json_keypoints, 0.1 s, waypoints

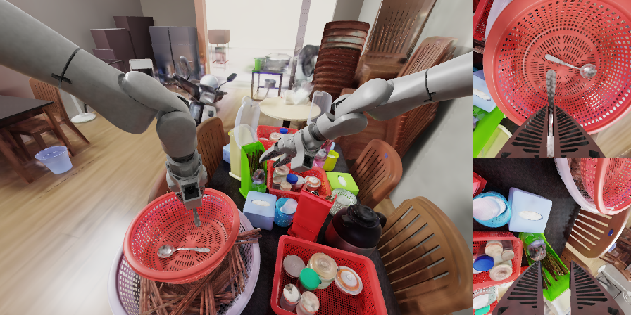R 648 -95 297, 44 46 -77, -10 88 47, 53. L 460 166 271, 24 7 -97, -36 93 -2, 7. Base. Camera 53 25 746, 81 1 -58, 1 -100 1
{"right": {"points": [595.4, -150.1, 389.3, 651.8, -127.1, 279.6, 644.6, -62.8, 313.8]}, "left": {"points": [431.1, 157.4, 387.0, 455.3, 178.6, 270.6, 465.1, 152.9, 271.2]}, "base": [0.0, 0.0, 0.000]}

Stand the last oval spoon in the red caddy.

{"right": {"points": [591.3, -152.0, 394.7, 642.6, -127.9, 282.5, 641.5, -63.5, 320.9]}, "left": {"points": [431.2, 151.6, 389.1, 464.1, 167.0, 274.3, 468.7, 147.5, 274.8]}}
